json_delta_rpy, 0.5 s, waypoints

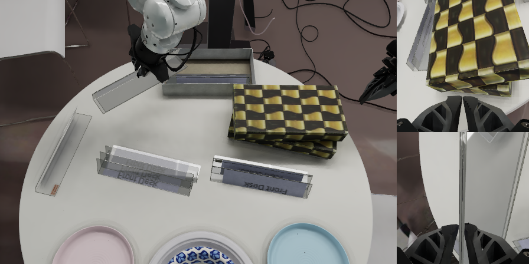R 416 -237 166, -21 -43 -88, 74 52 -43, 3. L 498 330 136, 30 -65 -70, -90 4 -43, 0. Camera 964 -94 803, -50 1 -87, 2 100 0

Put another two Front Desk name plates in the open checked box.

{"right": {"position": {"x": -126.2, "y": 154.7, "z": -34.3}, "rotation": {"roll": 0.0, "pitch": 0.0, "yaw": -29.8}, "grip": 0.00}, "left": {"position": {"x": 0.0, "y": -0.1, "z": 0.0}}}
